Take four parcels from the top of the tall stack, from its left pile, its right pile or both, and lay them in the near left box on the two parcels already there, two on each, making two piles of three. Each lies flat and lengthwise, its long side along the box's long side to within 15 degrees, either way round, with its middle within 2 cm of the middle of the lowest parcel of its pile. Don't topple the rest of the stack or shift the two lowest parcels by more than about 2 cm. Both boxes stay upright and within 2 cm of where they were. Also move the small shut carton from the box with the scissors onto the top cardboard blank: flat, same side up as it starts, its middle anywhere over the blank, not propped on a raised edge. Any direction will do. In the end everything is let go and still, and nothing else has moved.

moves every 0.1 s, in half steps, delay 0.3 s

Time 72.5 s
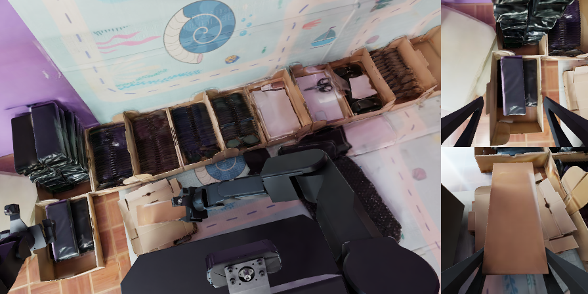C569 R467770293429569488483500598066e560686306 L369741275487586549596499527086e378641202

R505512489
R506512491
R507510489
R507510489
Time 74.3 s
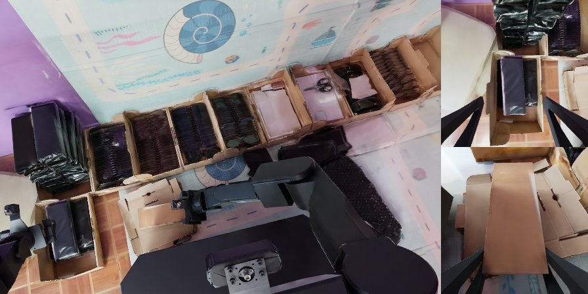C569 R467779292430570488482499598066e553689303 L369741275487586549596499527086e378641202

R499518498
R499516498
R498510500
hold
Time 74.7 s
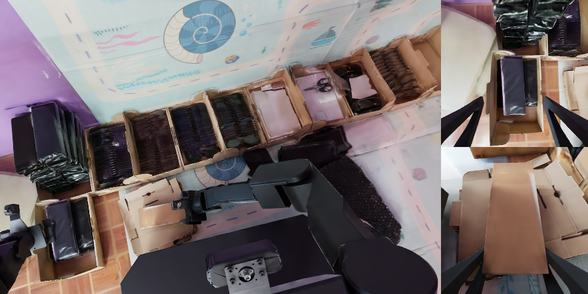C569 R466782293430570488483499598066e552690302 L369741275487586549596499527086e378641202

hold
hold
R500502500500500500535 L502488525
R500502498500500500535 L504476552
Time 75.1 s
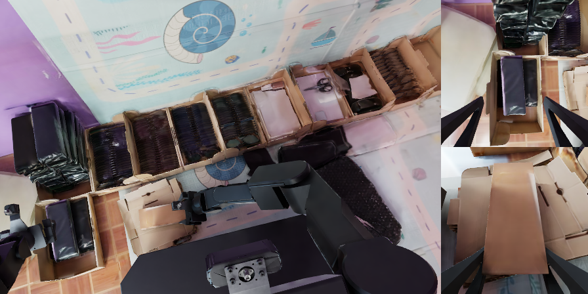C569 R466783292430570488482499598066e551691301 L369741275487586549596499527086e378641202

R506476499500500498526 L503462579
R511452499500498498507 L507456597508500500500
R513436499 L506466578
R523428524 L505468573
